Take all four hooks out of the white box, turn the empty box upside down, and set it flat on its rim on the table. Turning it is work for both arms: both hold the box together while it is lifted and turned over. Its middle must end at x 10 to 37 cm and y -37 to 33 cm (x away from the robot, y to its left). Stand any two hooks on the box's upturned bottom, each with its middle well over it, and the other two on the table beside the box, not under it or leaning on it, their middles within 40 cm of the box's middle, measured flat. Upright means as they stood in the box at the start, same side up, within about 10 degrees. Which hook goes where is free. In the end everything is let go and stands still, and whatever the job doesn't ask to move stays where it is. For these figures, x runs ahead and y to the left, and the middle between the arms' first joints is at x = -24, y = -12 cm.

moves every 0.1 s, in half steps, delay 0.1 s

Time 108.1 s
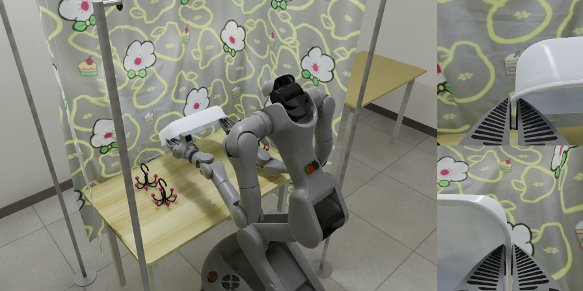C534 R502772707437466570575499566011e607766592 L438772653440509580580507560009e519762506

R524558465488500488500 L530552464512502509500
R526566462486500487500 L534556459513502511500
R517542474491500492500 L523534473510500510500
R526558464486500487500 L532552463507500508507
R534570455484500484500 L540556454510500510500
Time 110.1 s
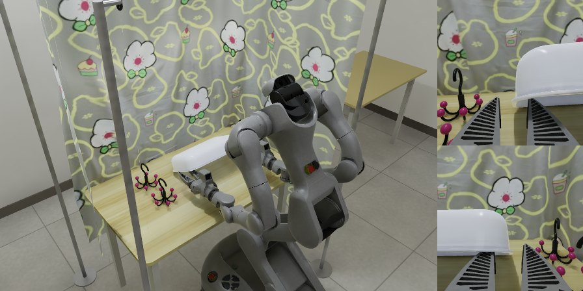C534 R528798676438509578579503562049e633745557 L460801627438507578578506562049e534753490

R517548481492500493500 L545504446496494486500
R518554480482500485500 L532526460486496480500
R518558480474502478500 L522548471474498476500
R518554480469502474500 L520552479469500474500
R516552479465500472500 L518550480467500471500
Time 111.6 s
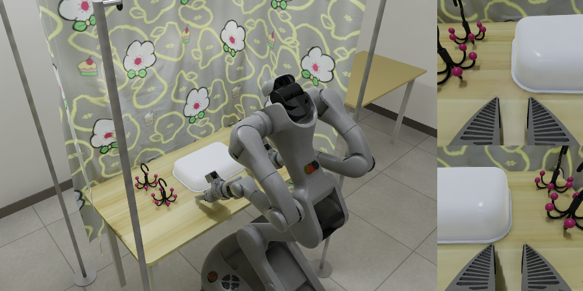C534 R544821655454565560580501561049e637732547 L480819603451564559578502563049e549737478

R508496493 L506494494
R504498500 L502494499
R501496502 L499494503
R501496502 L498494504
L498494504
R502498503 L498494504
L499496503
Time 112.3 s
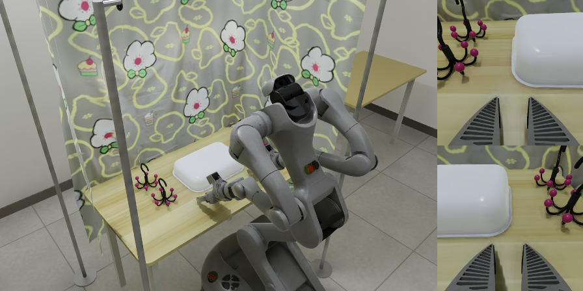C534 R545821654454565560580500561049e638730546 L481819602451564559578502563049e550734476

hold
hold
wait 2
R500474500504500502500 L500474500504500502500
R500448500508500507500 L500448500507500505500
R501414502510500510500 L495412499512500509500
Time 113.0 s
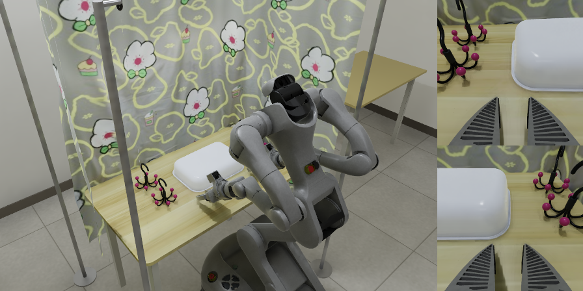C534 R545815655453562562580500560049e639728545 L480813602449561561578502563049e550732475

R503390505514502513500 L493390495514500513500
R518402543513512511512 L454402485512494512496
R531426577510520510512 L420426475510490510500
R540442601509524508519 L398440472511488507493
R539448607508526507514 L393446472510488506500
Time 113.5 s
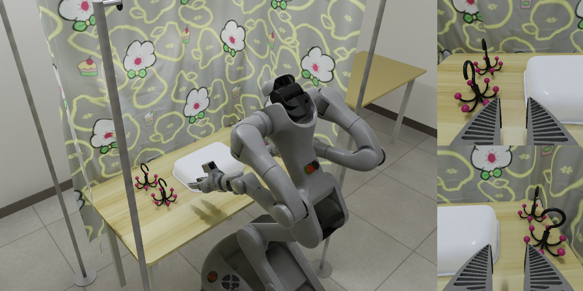C534 R551794669455551574586501551066e639723543 L466791598440549563574503568043e552725470

R537450608508526507519 L393448475508488507493
R536450606508526507513 L395450475508488507495
R527462582507520505512 L420460482507490505500
R516470560505514504507 L443472489506492503500
R508486530502506503500e495526519 L473486497
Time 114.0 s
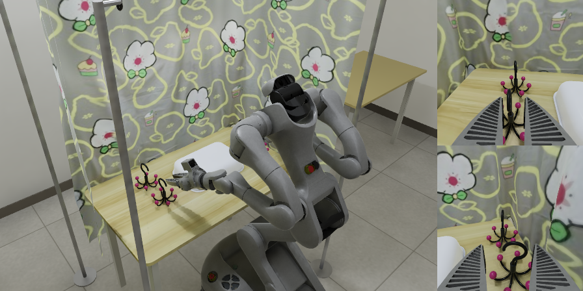C534 R559783691469544584594501534088e629734545 L443781591432542560567503574036e552729473

R502496511e510512513 L492496502
hold
hold
hold
hold
hold
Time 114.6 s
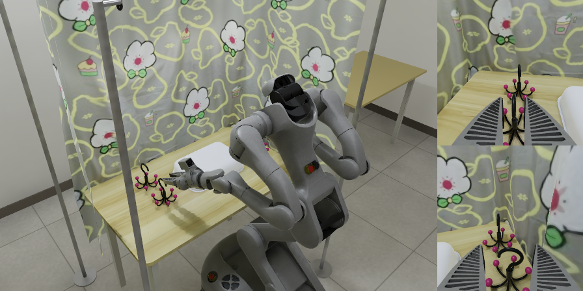C534 R559783692469543585594501534089e628737548 L442780592432542560566502575036e552731474

hold
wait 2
R494518513 L489516509
R490536527 L480532517
R482548536 L471546526
R479552540 L469548530
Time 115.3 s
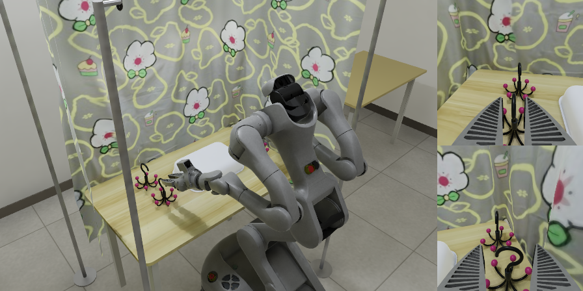C534 R558789697470543585594501533089e627741551 L438785594432542560566501575036e549735477

R480548537e493542543 L470544529
R481540532e501536541 L473538525
R489520520502500499460 L484520516499502503464
R495504507502500499460 L495504507499502503464
R498498501500500500460 L499498503499500503484
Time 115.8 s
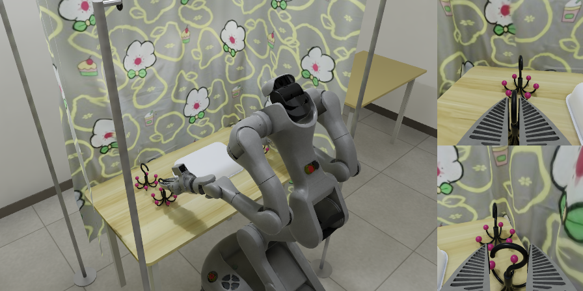C534 R555797703470543585594501533066e625748558 L434793598432542560567502575009e544743481

R497500499500500500460 L501498502501500502491
R497500499500500500460 L500498500500500500491
R498502497500500500460 L499500498500500500491
hold
hold
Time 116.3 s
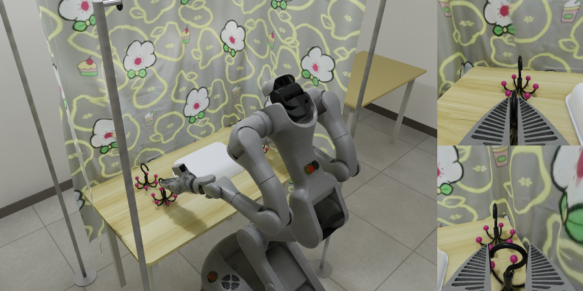C534 R555797703469543585594501533066e624748558 L434793599432542560567502575009e543743481

R500472500 L500472500
R500444500 L500446500
R499414498 L500412500
R499396498 L501394497
R497408499 L498404501
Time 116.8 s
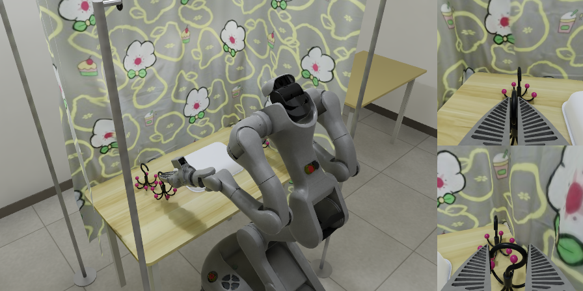C534 R555782703470543585594501533066e624749559 L434778599432542560567502574009e543743481

R497428499 L498426501
R496464498e496516521 L498460501
R496486500e504508514 L498484501
hold
hold
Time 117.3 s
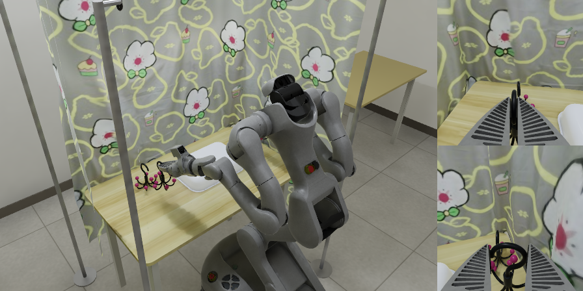C534 R555773703470543585594501533066e622752562 L434769599432542560567502574009e542746483

hold
hold
hold
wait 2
R477500488500492500490 L515498521500506500492
R455500475500486500490 L530500540500510500492
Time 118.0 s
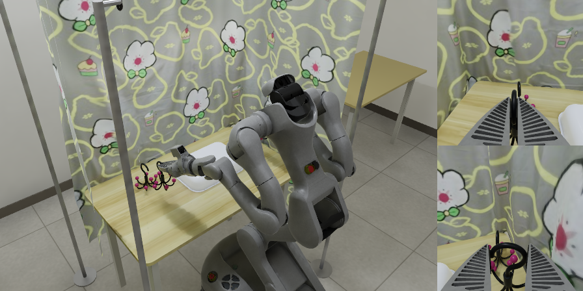C534 R554772703469543585594501534066e623752563 L435768600433542561568502574009e540747484

R419502457498474501490 L552498569498518501492
R399502445498468501490 L563498584498522501492
R387500441500464500490 L567496595499526503492
R384500440500464500490 L568498597499526503492
R384500440500464500490 L568502597499526503492
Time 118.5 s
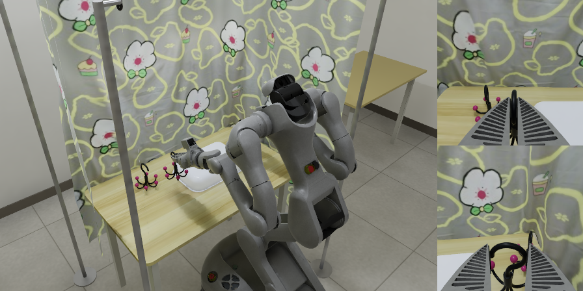C534 R531773690448543574582502557066e627755570 L452768622446542573581501559009e530752488

R384500440500464500490 L567500595499526503492
R385500442502464499490 L565500596499526503492
R385498442502464499490 L564500597499526503492
R405504451500468500490 L553506583499522503492
R421510460501474502490 L542512568499518503492
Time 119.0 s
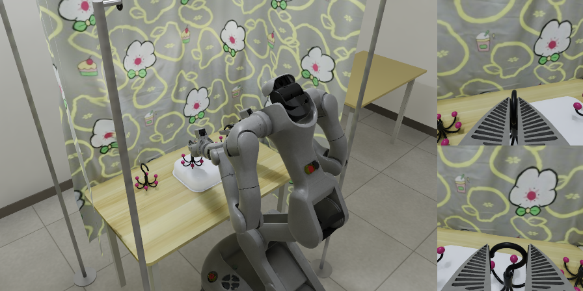C534 R504773676429543555562501579066e625761583 L469768645463541583592501540009e516759498

R456522477501486502490 L524524537498510501492
R481524490 L507530512
R494520494500498500521 L501520502501500502524e485490483
R496512493500498500521 L502514499498500501524e486492487
R497504495500500500520 L502510499498500501519
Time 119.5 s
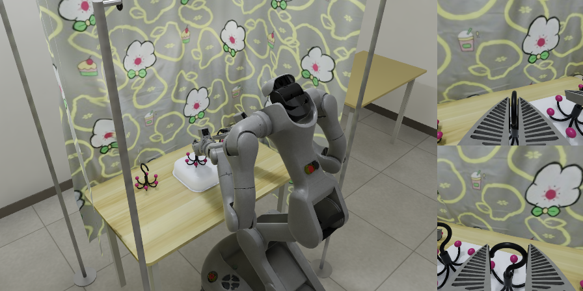C534 R499777673425543551557501582081e626763587 L472773650466541584593502537029e511760500

R497502495500500500505 L503506501
L500504500
L499504498
L499504498
L500504500
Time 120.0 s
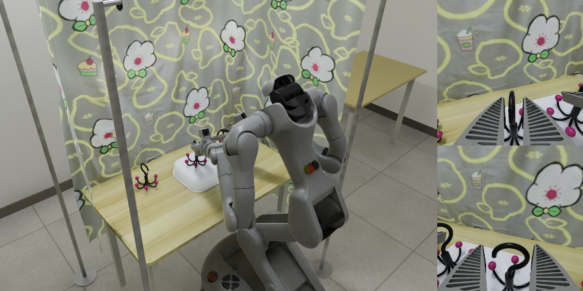C534 R498778673425543551557501582085e626763587 L473773650466542584593502536031e510759500

hold
hold
R507482496 L502484492
R514462492 L507466484
R529438483501500502500 L515442466503500501505
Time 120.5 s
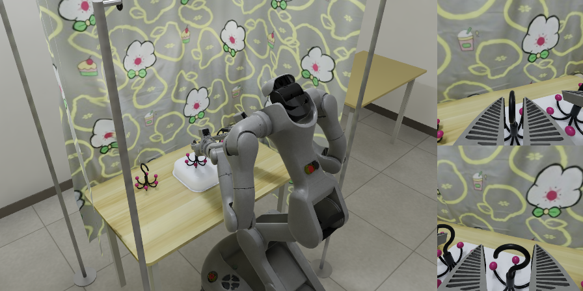C534 R500774672425543551557501582085e629761585 L473771648466542584593503536031e511757496

R541420476503500505500 L520428451507500500505
R558432464507500512500 L527438436514500504513
R570452453510500517500 L536456426518502508511
R559476454508498514500 L536478435515502505511e536376359
R544492460503496510500 L535494452510504501507
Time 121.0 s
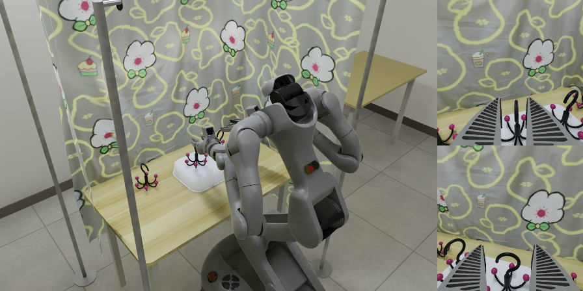C534 R512758665422530554557501582085e643751575 L478755634464529589593503537046e518745479

R523500480 L517502474
R507506489 L510508490
R501502497 L502504499
hold
hold
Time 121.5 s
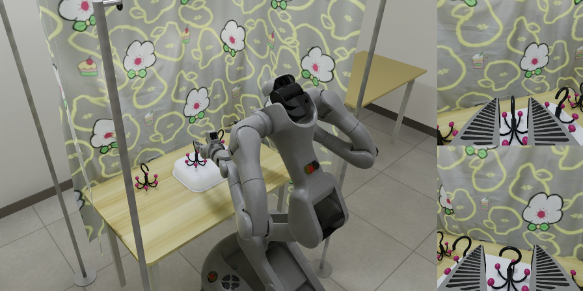C534 R515759662421529554556502582085e652742569 L480756631465527590593502536049e520735470

hold
hold
hold
hold
hold
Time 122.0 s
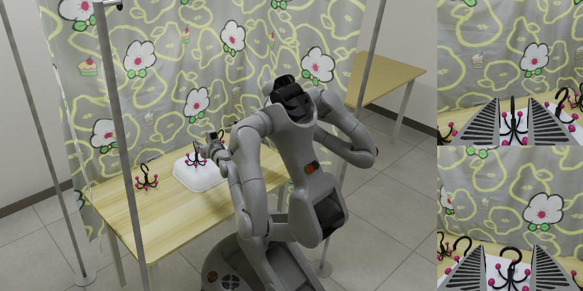C534 R515758662420529553556502583085e652742569 L480756631465527590593502536049e520735470

hold
hold
hold
hold
hold
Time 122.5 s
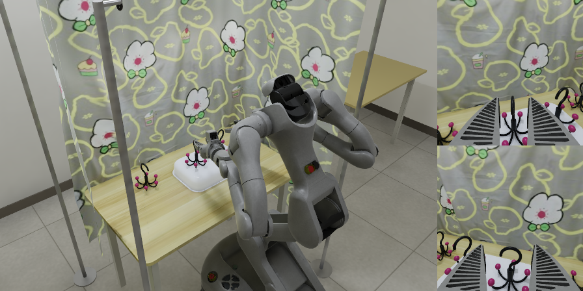C534 R515758662420529553556502583085e652742569 L480756631465527590593502536049e520735470

done
